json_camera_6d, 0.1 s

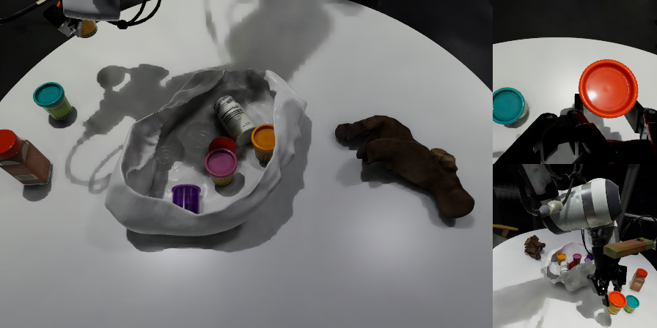R -268 -239 613, -41 12 90, 56 -75 35, 42. Camera 563, 0 -46 -89
{"arm": {"position": [-0.268, -0.239, 0.613], "rotation": [-0.720, -0.651, -0.240, 0.560, -0.750, 0.352], "gripper": 0.042}}

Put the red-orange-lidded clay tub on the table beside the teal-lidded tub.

{"arm": {"position": [-0.275, -0.214, 0.657], "rotation": [-0.677, -0.709, -0.198, 0.623, -0.696, 0.357], "gripper": 0.003}}
